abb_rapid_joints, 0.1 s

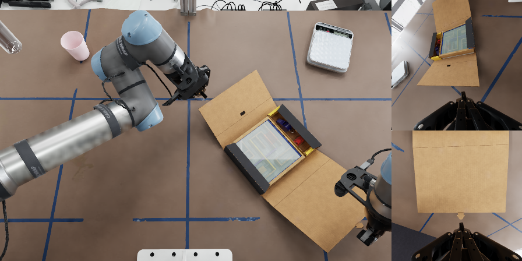R joints 24 -102 132 -103 121 27, 159 -463 126, -38 -28 -88, 59 -81 0, 0. L joints -40 -151 -48 -142 -130 70, 570 -55 87, -6 -48 -87, -55 75 -37, 0. Camera 189 -20 792, 35 -1 -94, -1 -100 1
T_ROB_R: MoveAbsJ [24.1,-102.2,131.7,-103.4,120.8,26.8], vmax, fine, tool0;
T_ROB_R: g_MoveTo 0.5;
T_ROB_L: MoveAbsJ [-39.6,-151.2,-47.7,-142.0,-129.8,69.5], vmax, fine, tool0;
T_ROB_L: g_MoveTo 0.5;

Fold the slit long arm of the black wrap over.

T_ROB_R: MoveAbsJ [23.7,-101.5,129.8,-102.0,120.7,27.1], vmax, fine, tool0;
T_ROB_R: g_MoveTo 0.0;
T_ROB_L: MoveAbsJ [-38.1,-154.8,-39.6,-147.1,-128.4,68.9], vmax, fine, tool0;
T_ROB_L: g_MoveTo 0.0;
